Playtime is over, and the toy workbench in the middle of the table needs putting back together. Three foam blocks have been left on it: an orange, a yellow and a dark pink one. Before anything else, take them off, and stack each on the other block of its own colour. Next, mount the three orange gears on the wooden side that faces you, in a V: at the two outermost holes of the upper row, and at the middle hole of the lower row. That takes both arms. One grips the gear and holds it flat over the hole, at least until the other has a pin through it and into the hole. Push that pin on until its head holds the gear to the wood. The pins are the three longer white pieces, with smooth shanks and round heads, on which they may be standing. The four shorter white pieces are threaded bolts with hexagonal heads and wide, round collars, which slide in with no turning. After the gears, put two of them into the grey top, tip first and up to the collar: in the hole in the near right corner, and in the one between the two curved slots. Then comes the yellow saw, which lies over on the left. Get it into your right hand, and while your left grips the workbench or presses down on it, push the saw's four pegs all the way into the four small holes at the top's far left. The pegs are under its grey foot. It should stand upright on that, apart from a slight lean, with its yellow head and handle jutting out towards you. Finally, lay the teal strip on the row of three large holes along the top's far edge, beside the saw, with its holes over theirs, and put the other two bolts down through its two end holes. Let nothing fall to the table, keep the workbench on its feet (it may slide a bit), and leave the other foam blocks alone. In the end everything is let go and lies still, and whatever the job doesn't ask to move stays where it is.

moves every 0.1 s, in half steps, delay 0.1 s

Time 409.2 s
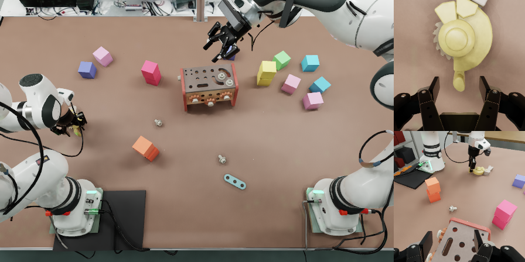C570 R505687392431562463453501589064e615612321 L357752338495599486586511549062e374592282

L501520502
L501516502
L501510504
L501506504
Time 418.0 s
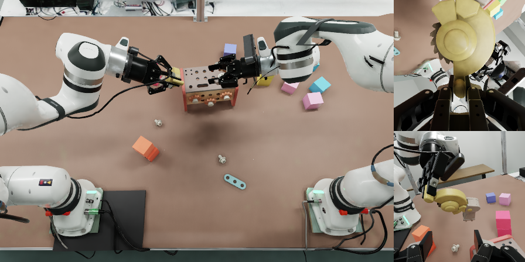C570 R504685370405530498504520598064e619595291 L481675356588546496532445577018e380592259

L559446481489504478490
L548458485490504482490
L542462486491504484490
L534468489491504486490
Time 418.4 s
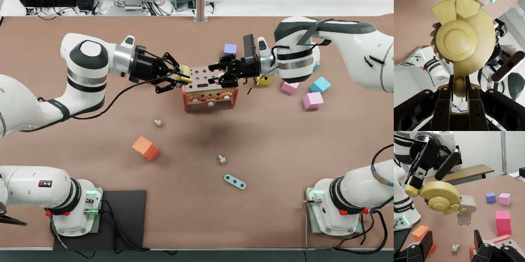C570 R504685370405530498504520598064e619595291 L489667352593537493528444578018e380592259

L530472490492502488490
L527476491492502490490
L523482493492502490490
L519486494493502492490
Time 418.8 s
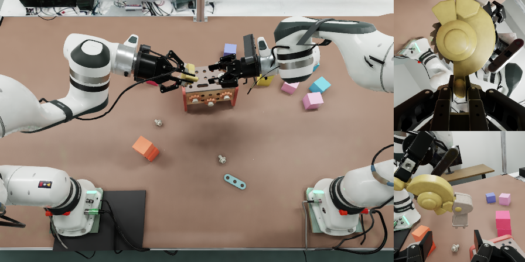C570 R504685370405530498504520598064e619595291 L492662351594532492526443578018e380592259

L516490497492502494490
L516490497492502494490
L516490497492502494490
L516490497492502494490
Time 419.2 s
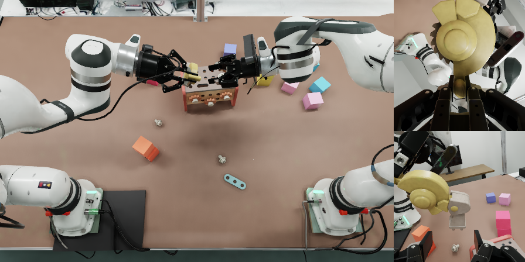C570 R504685370405530498504520598064e619595291 L495659349595529491525443578018e380592259

L513496500492500496490
L509500501493500498490
L505504503494500500490
L503506503494500500490
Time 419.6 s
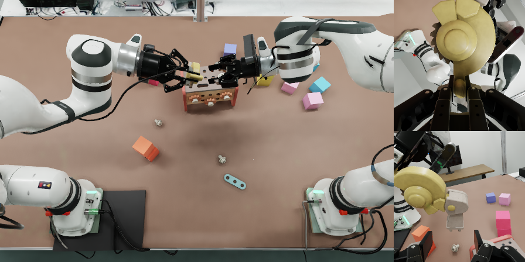C570 R504685370405530498504520598064e619595291 L496658349596527491524442578018e380592259

L503506503494500500490
L503508503494500500490
L503508503494500500490
L503508503494500500490
L503506503494500500490
L503506503
L503502503
L503498503
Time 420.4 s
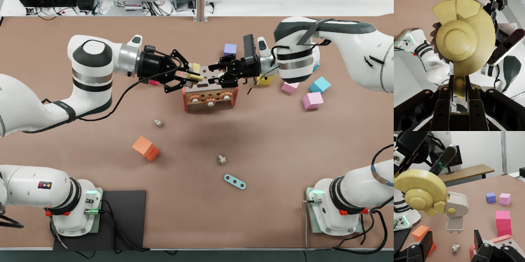C570 R504685370405530498504520598064e619595291 L496659349596527490524444580018e380592260

L503496501
L503496501
hold
hold
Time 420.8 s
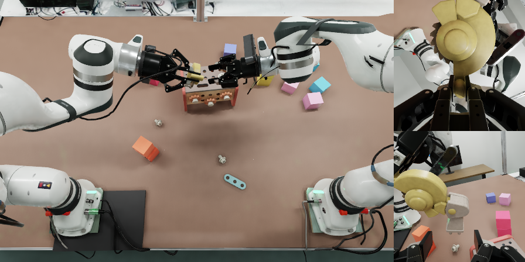C570 R504685370405530498504520598064e619595291 L496658349596527490524445580018e380592260

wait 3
R483508499496500499500
R466516498493500498500
R449522498489500497500
R436530504487502498500
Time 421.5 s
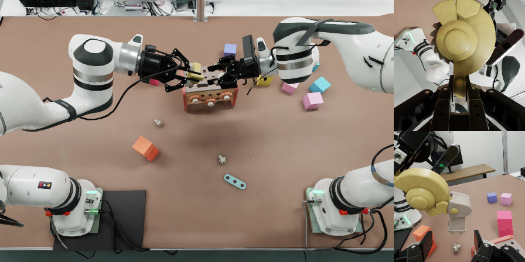C570 R502685368405531497503520598064e619595292 L496658349596527490524445580018e380592260

R427530509487502498500
R425530516487504500500
R437524520488504502500
R444520522488504502500
